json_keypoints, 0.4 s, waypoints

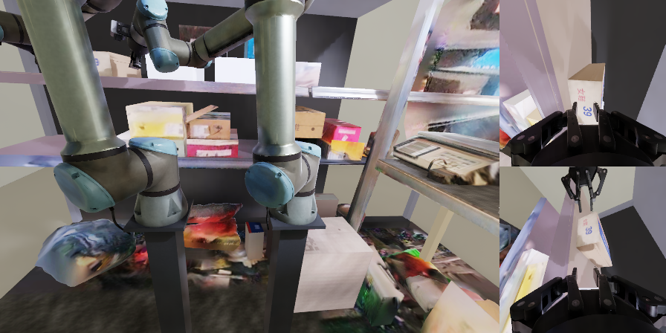R 389 386 65, 73 55 -40, 46 3 89, 38. L 391 628 69, 88 -37 -31, 30 -8 95, 37. Camera -565 -1 -2, 93 -10 -36, -8 -100 5
{"right": {"points": [300.6, 320.1, 113.3, 375.2, 385.4, 39.7, 401.8, 387.3, 91.3]}, "left": {"points": [286.1, 671.6, 106.2, 399.9, 625.3, 95.9, 382.4, 630.0, 41.4]}}

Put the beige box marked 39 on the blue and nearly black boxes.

{"right": {"points": [300.5, 356.6, 102.1, 375.5, 423.3, 30.2, 401.8, 424.2, 82.0]}, "left": {"points": [287.4, 708.8, 95.8, 401.5, 662.2, 88.3, 384.5, 665.5, 33.0]}}
